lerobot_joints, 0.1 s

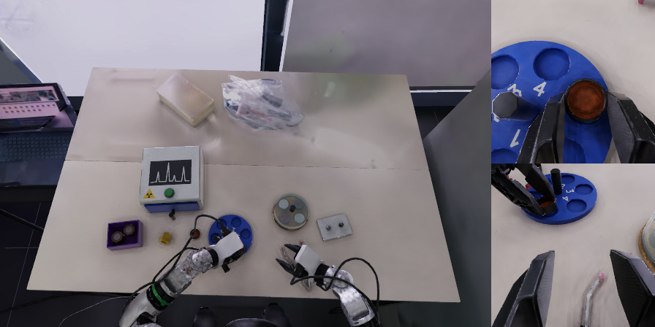R joints 3 -50 7 -31 36 27 35, 248 -91 62, 49 76 -42, 84 -54 -2, 42. L joints -27 45 -27 -32 -38 59 -16, 271 33 23, 40 -63 -67, -85 -53 0, 29. Camera 78 15 985, 43 0 -90, 2 -100 0
{"right_j1.pos": 3.5, "right_j2.pos": -49.9, "right_j3.pos": 7.4, "right_j4.pos": -30.5, "right_j5.pos": 36.0, "right_j6.pos": 27.1, "right_j7.pos": 34.6, "right_grip.pos": 52, "left_j1.pos": -26.9, "left_j2.pos": 44.8, "left_j3.pos": -27.0, "left_j4.pos": -32.0, "left_j5.pos": -37.9, "left_j6.pos": 59.2, "left_j7.pos": -16.0, "left_grip.pos": 36}

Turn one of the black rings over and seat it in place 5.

{"right_j1.pos": 3.5, "right_j2.pos": -49.9, "right_j3.pos": 7.4, "right_j4.pos": -30.5, "right_j5.pos": 36.0, "right_j6.pos": 27.1, "right_j7.pos": 34.6, "right_grip.pos": 53, "left_j1.pos": -26.9, "left_j2.pos": 45.2, "left_j3.pos": -27.2, "left_j4.pos": -31.6, "left_j5.pos": -37.9, "left_j6.pos": 59.2, "left_j7.pos": -16.5, "left_grip.pos": 0}
